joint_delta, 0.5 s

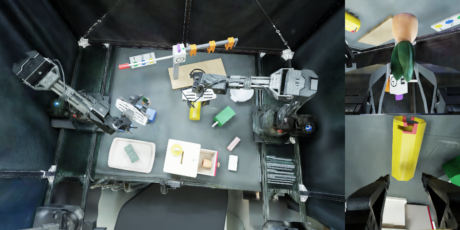R joints -12 12 11 6 66 71, 50 -75 99, -10 0 -99, 10 -100 -1, 49. L joints -31 -11 40 57 76 66, 29 161 201, 73 -37 -58, 48 87 4, 30. Camera -275 21 1054, 27 2 -96, 7 -100 0

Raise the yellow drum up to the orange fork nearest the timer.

R464518516511468523501 L500500500500500500470
